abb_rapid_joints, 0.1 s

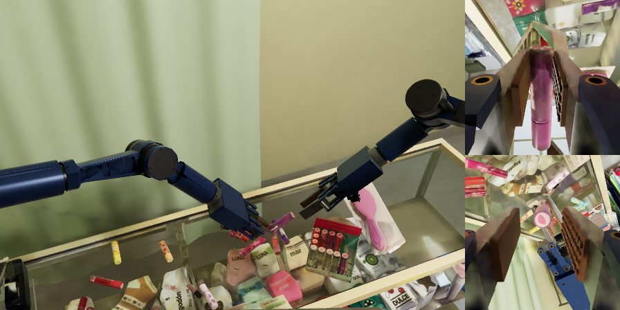R joints 3 43 -73 -32 -61 -46, 517 -133 233, -8 71 -70, -92 21 32, 31. L joints 1 65 -67 58 -39 40, 508 -44 171, 14 -62 -77, 99 16 4, 15. Camera -120 30 936, 76 0 -65, -1 -100 -2
T_ROB_R: MoveAbsJ [2.6,43.0,-72.7,-32.1,-60.8,-45.9], vmax, fine, tool0;
T_ROB_R: g_MoveTo 31.0;
T_ROB_L: MoveAbsJ [1.2,65.2,-66.6,58.4,-39.4,39.6], vmax, fine, tool0;
T_ROB_L: g_MoveTo 14.9;

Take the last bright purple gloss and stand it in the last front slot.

T_ROB_R: MoveAbsJ [2.1,43.4,-70.9,-28.8,-61.1,-48.3], vmax, fine, tool0;
T_ROB_R: g_MoveTo 32.0;
T_ROB_L: MoveAbsJ [2.0,64.2,-66.6,54.2,-38.3,45.3], vmax, fine, tool0;
T_ROB_L: g_MoveTo 8.8;
